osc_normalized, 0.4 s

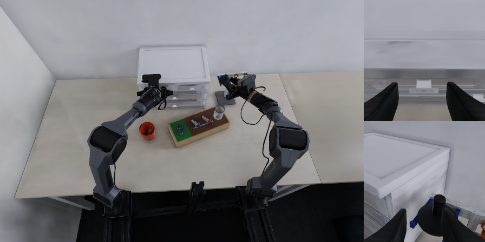R 471 -231 241, 80 55 -23, 56 -83 1, 35. L 475 116 184, 70 1 -71, 1 -100 0, 49. Camera -159 30 990, 50 -3 -87, -5 -100 1

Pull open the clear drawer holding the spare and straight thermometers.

[0.044, -0.063, -0.002, 0.032, -0.022, 0.069, 0.28, 0.000, 0.000, 0.000, 0.000, 0.000, 0.000, -0.01]
